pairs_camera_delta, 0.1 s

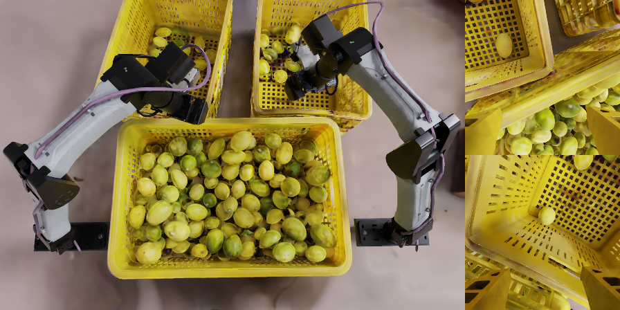R 198 -186 819, -21 14 97, 89 -38 25, 66. L -121 -116 756, 25 10 96, 92 30 -26, 78. Camera 1070, 1 -22 -98

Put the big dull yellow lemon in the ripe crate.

R: position x=-10 y=+8 z=-32 rotation rx=+4.2 ry=-4.7 rz=-4.1 grip=-1 | L: position x=+13 y=+24 z=-11 rotation rx=+0.7 ry=-1.0 rz=-3.6 grip=+1
